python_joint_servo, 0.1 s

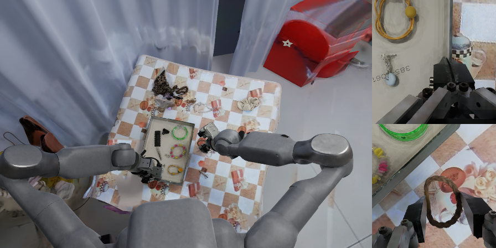R joints 26 39 -91 108 103 -30 26, 453 -135 88, 30 23 -93, 60 -80 -1, 42. L joints -34 -51 106 -109 -43 15 27, 310 77 76, -13 -38 -92, -96 29 2, 3. Camera 27 -32 1415, 37 -2 -93, -8 -100 -1
right.servo_j([0.452, 0.679, -1.595, 1.882, 1.801, -0.521, 0.447])
right.gripper.move(0.042)
left.servo_j([-0.592, -0.884, 1.848, -1.894, -0.759, 0.264, 0.466])
left.gripper.move(0.003)

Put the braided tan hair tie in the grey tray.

right.servo_j([0.502, 0.679, -1.573, 1.911, 1.832, -0.570, 0.454])
right.gripper.move(0.000)
left.gripper.move(0.000)
